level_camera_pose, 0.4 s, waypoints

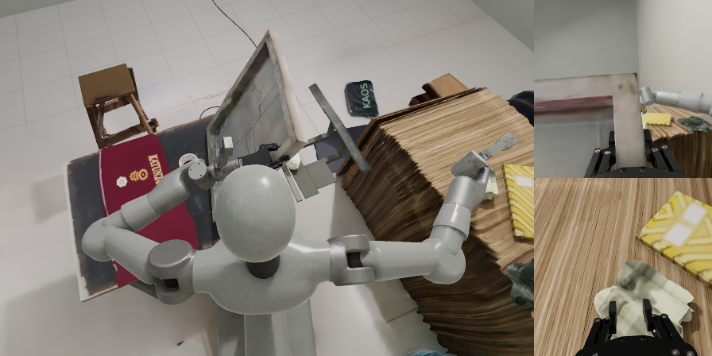R 814 1045 631, 67 62 41, 52 0 -85, 31. L 48 805 524, 95 -23 19, 20 2 -98, 31. Camera 1244, 0 88 48, 100 0 0
R704761408567562541552500415031 L512701381595477519520502402031

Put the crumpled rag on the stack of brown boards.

R678773429550567555571505430031 L512701381595477519520502402000
